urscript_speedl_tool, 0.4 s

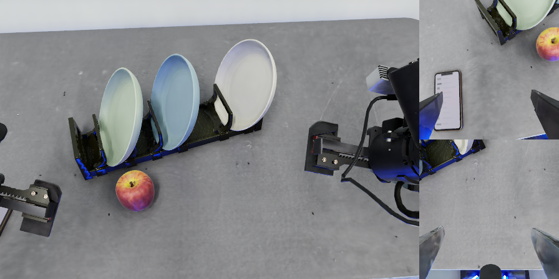R 183 395 281, -22 83 52, 96 27 -2, 90. L -270 411 247, -10 81 58, 96 23 -15, 90. Camera 621, 0 78 63, 100 0 0

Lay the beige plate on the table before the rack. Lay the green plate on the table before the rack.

speedl(in_tool([0.015, -0.009, 0.012, -0.06, 0.00, -0.01]), a=5) # right
rq_move(23) # right
speedl(in_tool([0.016, 0.012, 0.012, -0.06, 0.03, -0.01]), a=5) # left
rq_move(31) # left
